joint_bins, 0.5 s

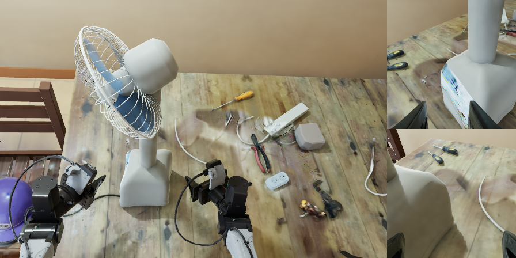R joints -6 91 57 10 -30 -10, 465 -189 209, 83 43 -35, 44 -90 -5, 83. L joints -1 87 60 5 35 17, 446 123 256, 75 -59 -29, -63 -77 -7, 35. Camera -4 -3 1152, 56 -16 -81, -8 -99 13

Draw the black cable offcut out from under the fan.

157 109 111 151 156 145 254 152 176 179 34 151 224 91
